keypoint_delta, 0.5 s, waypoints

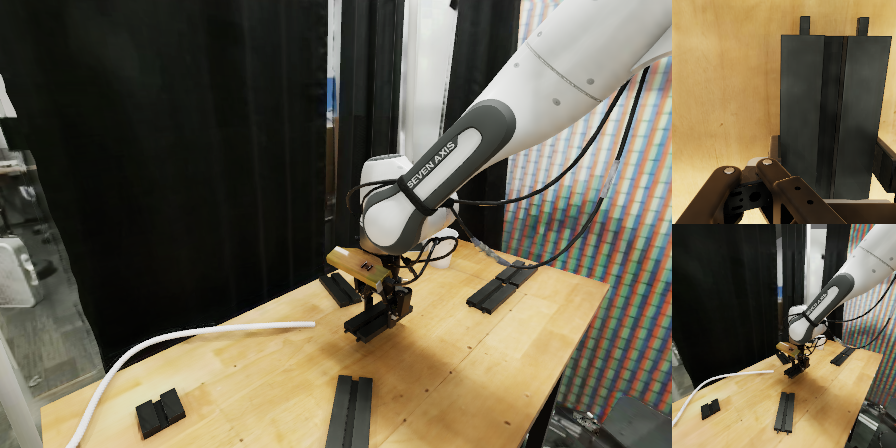R 86 443 595, 0 100 1, -65 -1 76, 64. Camera 497, -1 35 94, 100 2 0

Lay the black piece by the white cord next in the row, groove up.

R654496529474499527525500465
